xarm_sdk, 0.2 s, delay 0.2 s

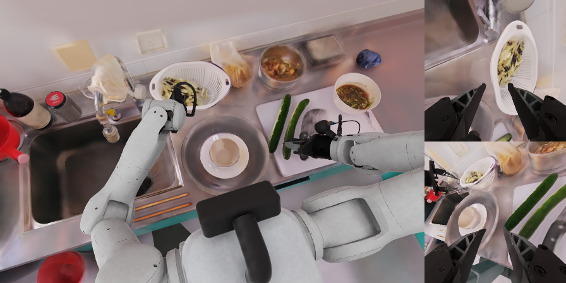R 270 -290 355, 56 46 -69, 16 -88 -46, 40. L 511 26 335, 51 -23 -83, 76 -34 56, 49. Camera 30 52 1140, 37 -11 -92, -29 -96 0
right.set_servo_cartesian([270.0, -290.1, 355.1, -146.6, -34.1, -9.9])
right.set_gripper_position(412)
left.set_servo_cartesian([510.8, 25.8, 334.9, 146.2, 0.0, 66.1])
left.set_gripper_position(511)

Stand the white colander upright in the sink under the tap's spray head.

right.set_servo_cartesian([270.1, -290.2, 355.3, -146.6, -34.2, -9.8])
right.set_gripper_position(409)
left.set_servo_cartesian([536.7, 9.4, 293.0, 145.9, 0.0, 68.8])
left.set_gripper_position(472)
